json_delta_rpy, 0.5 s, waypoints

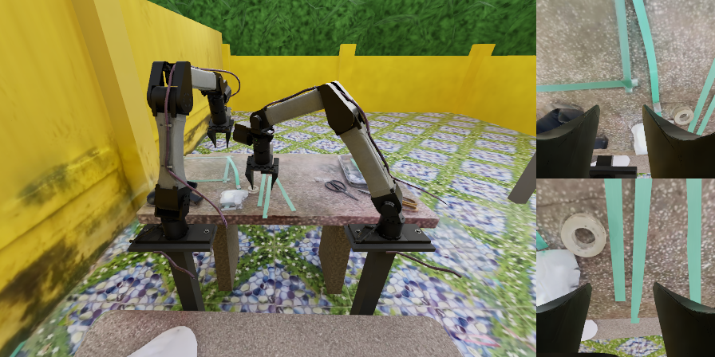R 219 63 50, 22 -2 -98, -7 -100 0, 67. L 388 236 149, 32 0 -95, -1 -100 -1, 46. Camera -501 42 469, 88 0 -48, 0 -100 0

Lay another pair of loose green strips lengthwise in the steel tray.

{"right": {"position": {"x": -2.8, "y": -10.8, "z": -20.2}, "rotation": {"roll": -0.7, "pitch": 0.4, "yaw": 0.1}, "grip": 0.78}, "left": {"position": {"x": 0.3, "y": -0.1, "z": 0.3}, "rotation": {"roll": 0.0, "pitch": -0.1, "yaw": 0.0}}}
